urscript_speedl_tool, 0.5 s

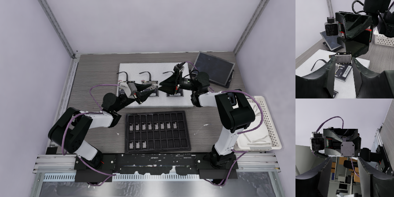R 48 723 483, -98 -11 16, -10 99 7, 41. L -3 717 469, 86 -28 43, 47 11 -87, 28. Camera 963, -2 87 50, 100 2 0

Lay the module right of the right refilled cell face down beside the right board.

speedl(in_tool([-0.003, 0.002, 0.026, 0.01, 0.00, -0.02]), a=5) # right
rq_move(139) # right
speedl(in_tool([0.000, 0.000, 0.000, 0.00, 0.00, 0.00]), a=5) # left
rq_move(207) # left
